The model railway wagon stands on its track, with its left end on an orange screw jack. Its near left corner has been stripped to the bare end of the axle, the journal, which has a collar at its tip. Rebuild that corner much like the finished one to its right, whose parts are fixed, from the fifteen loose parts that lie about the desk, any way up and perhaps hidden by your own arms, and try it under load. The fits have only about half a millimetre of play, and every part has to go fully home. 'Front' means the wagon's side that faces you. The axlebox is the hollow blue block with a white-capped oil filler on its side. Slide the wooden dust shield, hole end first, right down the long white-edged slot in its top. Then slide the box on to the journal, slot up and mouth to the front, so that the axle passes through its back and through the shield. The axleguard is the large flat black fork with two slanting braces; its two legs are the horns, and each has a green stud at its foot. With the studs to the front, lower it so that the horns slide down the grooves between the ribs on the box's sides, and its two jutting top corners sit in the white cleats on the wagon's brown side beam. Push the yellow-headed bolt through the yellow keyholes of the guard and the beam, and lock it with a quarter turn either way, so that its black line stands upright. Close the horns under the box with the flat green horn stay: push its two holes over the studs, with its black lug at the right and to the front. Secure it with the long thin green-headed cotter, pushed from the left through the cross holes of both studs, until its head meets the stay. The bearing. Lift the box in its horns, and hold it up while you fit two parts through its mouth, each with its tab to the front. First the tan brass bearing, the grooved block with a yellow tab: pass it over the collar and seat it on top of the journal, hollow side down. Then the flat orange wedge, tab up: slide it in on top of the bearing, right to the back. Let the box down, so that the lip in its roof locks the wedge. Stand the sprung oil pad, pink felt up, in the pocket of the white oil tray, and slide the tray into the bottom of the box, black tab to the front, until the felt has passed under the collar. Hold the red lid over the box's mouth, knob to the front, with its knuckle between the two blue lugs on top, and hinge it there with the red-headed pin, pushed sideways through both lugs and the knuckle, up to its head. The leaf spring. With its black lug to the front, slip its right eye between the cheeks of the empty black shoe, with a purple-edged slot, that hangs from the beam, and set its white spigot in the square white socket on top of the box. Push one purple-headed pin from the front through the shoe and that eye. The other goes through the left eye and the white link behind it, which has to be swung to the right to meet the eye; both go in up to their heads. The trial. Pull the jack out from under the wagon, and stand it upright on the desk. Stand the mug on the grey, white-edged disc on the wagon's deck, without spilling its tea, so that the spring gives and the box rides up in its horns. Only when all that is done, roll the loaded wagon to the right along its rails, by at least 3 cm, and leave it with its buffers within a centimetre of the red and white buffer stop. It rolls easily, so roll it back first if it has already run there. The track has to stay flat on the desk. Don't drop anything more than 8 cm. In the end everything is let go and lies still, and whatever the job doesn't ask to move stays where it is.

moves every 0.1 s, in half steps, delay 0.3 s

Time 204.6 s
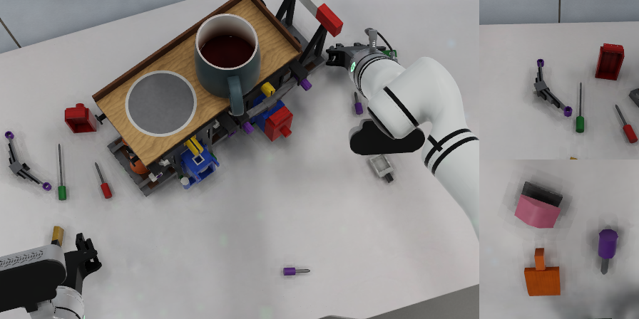C573 R540728366497579561400500495023e566644270 L437719286483575564597500526028e438659181

hold
hold
hold
hold
hold
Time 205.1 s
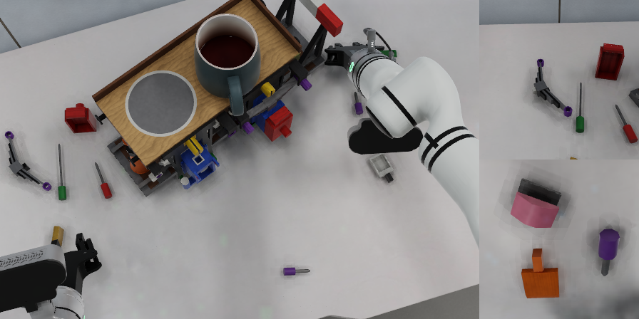C573 R540729366497579561400500495023e564644271 L437719286483575564597500526028e438659181

hold
R500500500500500500478
R500500500500500500478
R500500500500500500489
R500500500500500500495
R500500500500500500495
R500500500500500500495
R499484492
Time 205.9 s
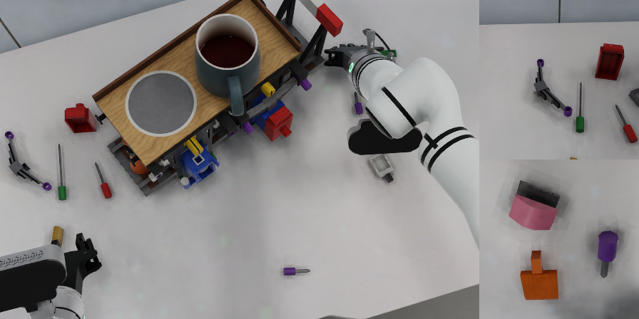C573 R539729366497579561400500495006e565644270 L437719286483575564597500526028e438659181

R499470484
R512458470501494492495
R522450459503486484495
R531464441505474472495
R537480423507466465495
R536490415507460463495
R534488417510456459495
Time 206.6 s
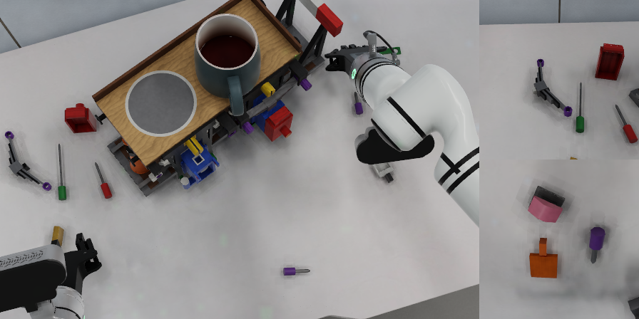C573 R539719359496578563401507485006e573649264 L437719286483575564597500526028e438659181

R526492424510452455495
R515494430511450451495
R500498447513448452495
R487502461513448452495
R482502468513446452495e512498492
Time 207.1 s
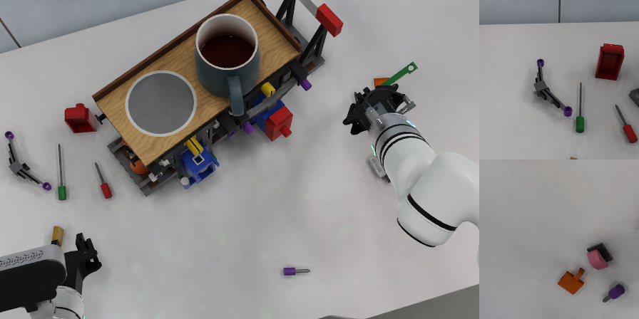C573 R543715339497573568426544449006e588653252 L437719286483575564597500526028e438659181

R477500469513446452495e509498494
R476504465513448454495
R474502467513446454495
R475500469515446454495
R475500471515446454495
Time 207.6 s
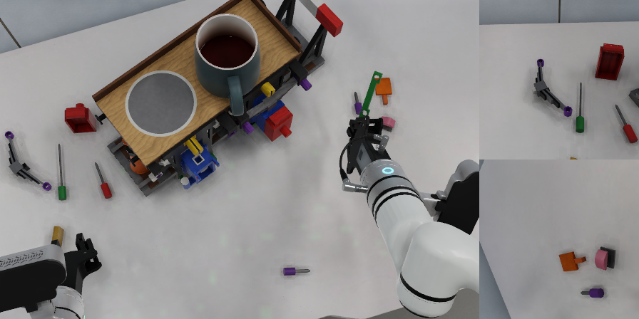C573 R537717327492568573485572432006e593651249 L437719286483575564597500526028e438659181

R473502469515446454495e505494507
R471498470517444454495e506496503
R470504464516444456495
R470504464516446458495
R469500468520444459495e507498497
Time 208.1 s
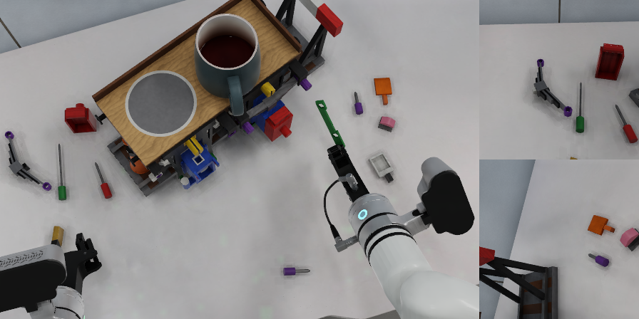C573 R530718318483564575550571451006e595649253 L437719286483575564597500526028e438659181

R469500470520444459495e510500488
R467510469520446459495
R457512478521444461495
R441516501523444464495e481502515
R430522517523444464495e471506513
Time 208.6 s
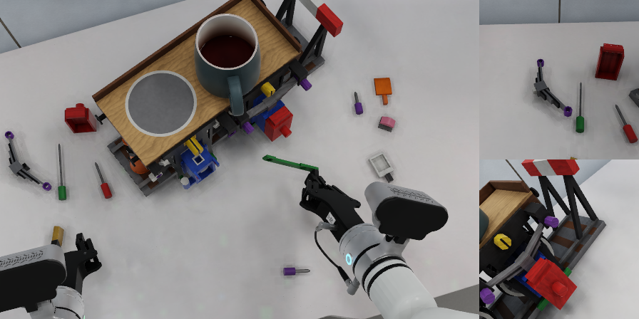C573 R522720308469562572589546499006e596648254 L437719286483575564597500526028e438659181

R425530519520450469495
R422528526519454473495
R427520533514464480495
R434512537511474486495e460510507
R453504532505486493495e478516488
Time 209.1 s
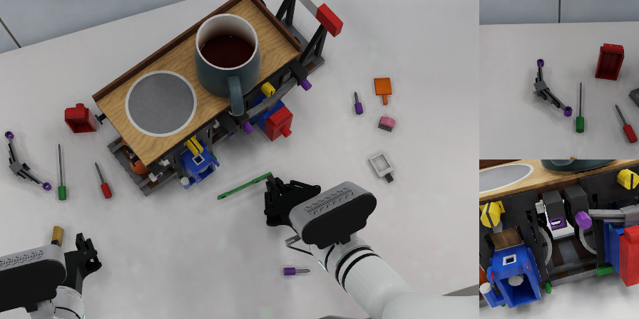C573 R506727310455561566586511549006e589648260 L437719286483575564597500526028e438659181

R472506517
R488502510
R495498503
hold
hold
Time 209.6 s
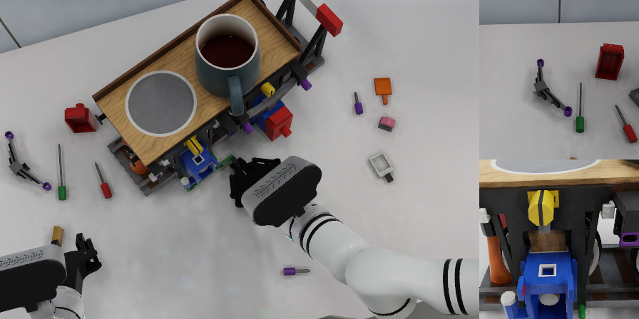C573 R495729318451561562578500562006e580648263 L437719286483575564597500526028e438659181

L491500506500508500490
L479500512500514500490
L471500513500514500493
L475500512500514500500
L484500507500508502500
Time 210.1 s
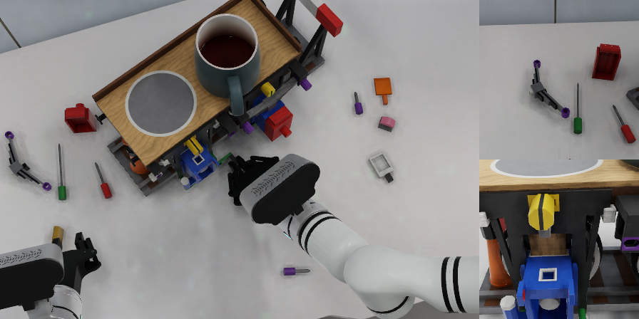C573 R494729318450561562578500562006e580648264 L436719287485575565597500522023e436659181

L493500503
L502500500e489496502
Le489496502
L496498499
hold
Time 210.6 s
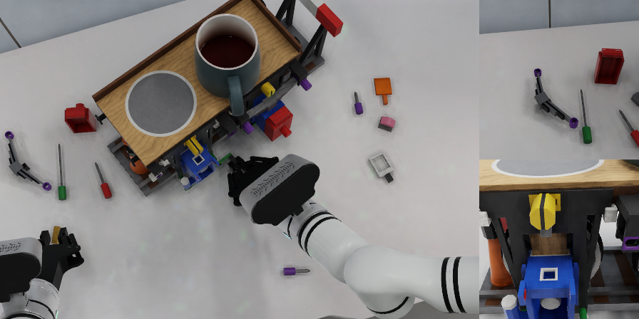C573 R494729318450561562578500562006e580648264 L433719289490575566599500515019e427655183

hold
hold
L496508524
L494516546
L494522566
L498526575
